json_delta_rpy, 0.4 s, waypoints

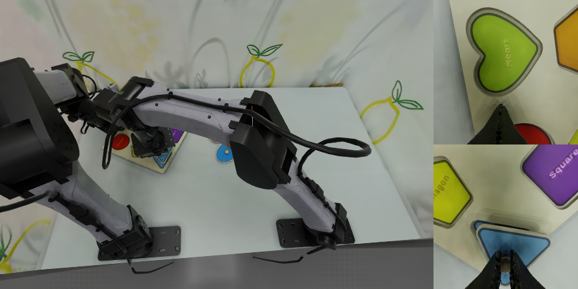R 238 190 47, 10 0 -100, 25 -97 2, 10. L 344 324 23, 25 -22 -94, -57 -82 4, 0. Camera -29 58 578, 47 -6 -88, -6 -100 4

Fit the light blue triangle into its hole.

{"right": {"position": {"x": -2.3, "y": 1.5, "z": -4.1}, "rotation": {"roll": -0.5, "pitch": -0.7, "yaw": -1.0}, "grip": 0.00}, "left": {"position": {"x": 3.1, "y": 2.6, "z": -6.0}, "rotation": {"roll": 1.3, "pitch": -0.5, "yaw": -0.1}}}
